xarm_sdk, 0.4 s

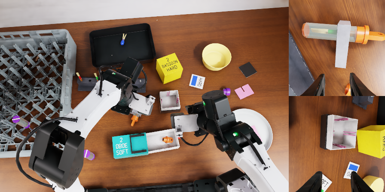R 250 -149 140, 54 29 -79, 81 9 58, 33. L 316 59 82, 10 -6 -99, -92 37 -11, 28. Camera 21 11 915, 36 -2 -93, -8 -100 -1
right.set_servo_cartesian([249.9, -149.0, 139.8, 143.8, -11.0, 104.1])
right.set_gripper_position(295)
left.set_servo_cartesian([316.1, 59.3, 82.4, -173.5, -1.0, -111.9])
left.set_gripper_position(257)

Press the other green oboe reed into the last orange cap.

right.set_servo_cartesian([224.1, -108.3, 125.2, 159.8, -21.0, 100.5])
right.set_gripper_position(307)
left.set_servo_cartesian([327.3, 77.1, 89.7, -164.8, -10.0, -95.3])
